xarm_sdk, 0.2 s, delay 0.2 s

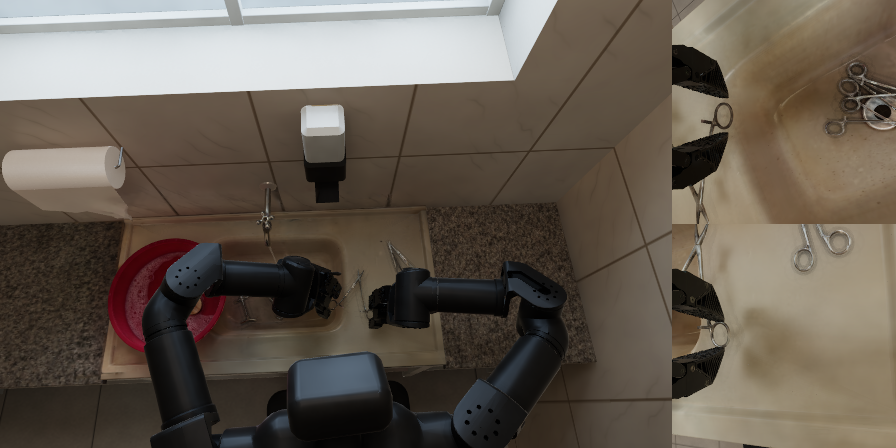R 311 -117 55, 3 21 -98, -99 11 -1, 30. L 347 -9 53, -10 -18 -98, 87 -49 0, 41. Camera 70 -10 1346, 38 -2 -92, -8 -100 -1
right.set_servo_cartesian([310.7, -117.0, 54.8, -179.7, 12.2, -96.2])
right.set_gripper_position(271)
left.set_servo_cartesian([347.4, -8.9, 52.8, -179.7, 11.9, 60.6])
left.set_gripper_position(365)

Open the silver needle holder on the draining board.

right.set_servo_cartesian([316.5, -118.8, 53.8, -179.7, 12.2, -97.1])
right.set_gripper_position(0)
left.set_servo_cartesian([351.0, -6.0, 95.6, -180.0, 11.8, 60.7])
left.set_gripper_position(377)
